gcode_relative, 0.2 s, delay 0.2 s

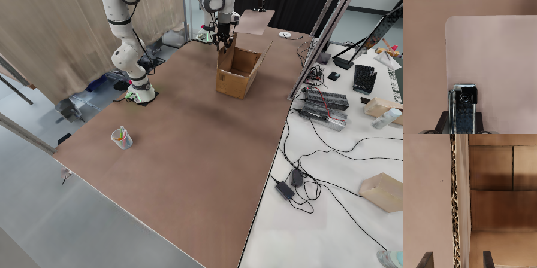R 433 -144 295, -1 1 -100, 100 2 -1, 50. L 532 301 421, 10 14 -98, 2 -99 -14, 26. Camera 846 -1152 849, -29 50 -82, 87 49 -1

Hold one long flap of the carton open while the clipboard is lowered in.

T1 G91 G1 X0.0 Y0.0 Z0.0 A0.0 B0.0 C0.0 S49.7
T2 G91 G1 X0.0 Y0.0 Z0.0 A0.0 B0.0 C0.0 S0.1
